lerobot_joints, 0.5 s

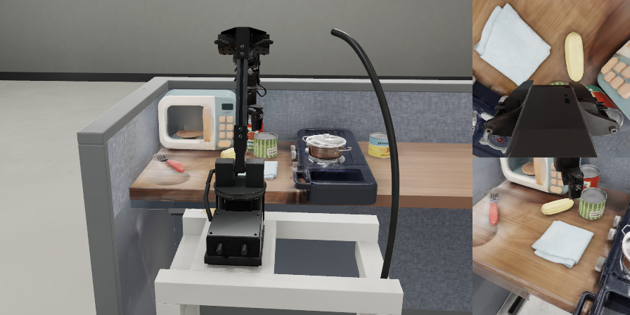R joints 1 26 -11 3 76 -132, 395 7 100, 0 1 -100, 77 64 0, 42. Camera -938 -78 473, 94 9 -33, 9 -100 -1
{"j1.pos": 1.0, "j2.pos": 26.3, "j3.pos": -11.3, "j4.pos": 2.6, "j5.pos": 75.9, "j6.pos": -132.0, "grip.pos": 84}

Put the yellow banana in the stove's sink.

{"j1.pos": 6.7, "j2.pos": 35.2, "j3.pos": -15.4, "j4.pos": 2.7, "j5.pos": 72.0, "j6.pos": -136.1, "grip.pos": 85}
